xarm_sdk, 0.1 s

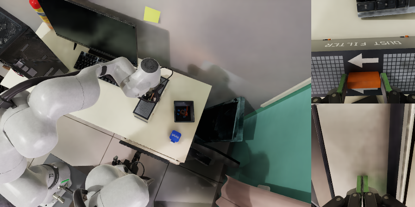R 318 -13 -81, 82 9 -57, 57 3 82, 0. L 604 62 108, 0 0 -100, 100 1 0, 51. Camera 294 -122 1147, 26 13 -96, 47 -88 1
right.set_servo_cartesian([318.1, -12.9, -81.0, 124.6, -1.3, 95.1])
right.set_gripper_position(0)
left.set_servo_cartesian([604.4, 61.7, 107.9, -179.7, 0.3, 90.6])
left.set_gripper_position(501)

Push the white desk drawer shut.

right.set_servo_cartesian([341.1, -11.9, -71.9, 125.0, 0.4, 95.1])
left.set_servo_cartesian([604.4, 61.9, 108.1, -179.7, 0.4, 90.6])
left.set_gripper_position(105)
